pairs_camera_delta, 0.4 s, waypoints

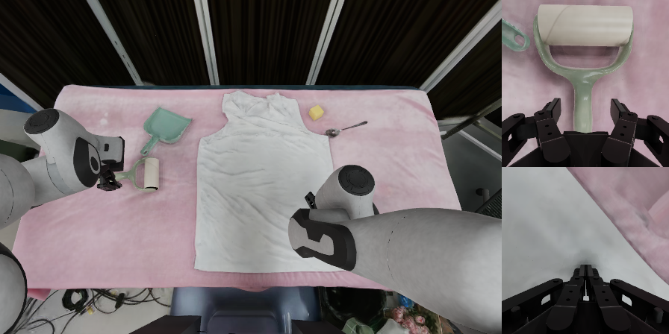R 208 145 828, 1 37 93, 72 64 -26, 1. L -418 25 847, 1 36 93, 13 92 -36, 60. Camera 851, 0 -36 -93

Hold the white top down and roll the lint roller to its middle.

R: position x=-2 y=+0 z=+11 rotation rx=-0.1 ry=-0.2 rz=+0.0 grip=-1 | L: position x=-2 y=+1 z=+13 rotation rx=-0.2 ry=+0.2 rz=+0.9 grip=+1
